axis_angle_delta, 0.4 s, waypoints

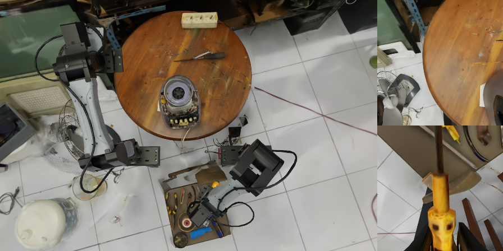R -159 -86 -40, 5 -5 -100, 45 89 -2, 24. L 284 272 306, 48 0 -88, 0 -100 0, 98. Camera -89 2 1104, 19 0 -98, -1 -100 0

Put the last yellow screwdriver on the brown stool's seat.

right position: -6.5 -4.7 -9.2; rotation: 0.05 0.09 0.99 38.0; gripper: 0.6
left position: 0.0 0.0 0.0; rotation: -0.36 -0.51 -0.78 0.1; gripper: 9.8
